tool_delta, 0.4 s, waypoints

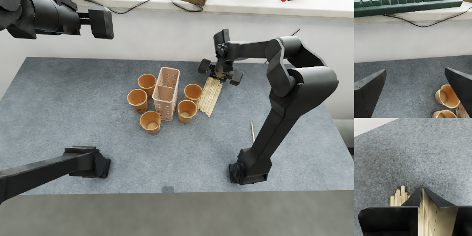R 223 527 456, 18 92 36, 91 -2 -41, 2. L -235 259 390, 5 66 75, 100 -1 -5, 86. Camera 546, 4 91 41, 100 -5 0

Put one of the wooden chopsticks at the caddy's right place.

R509512471501500500498 L500500500500500500501
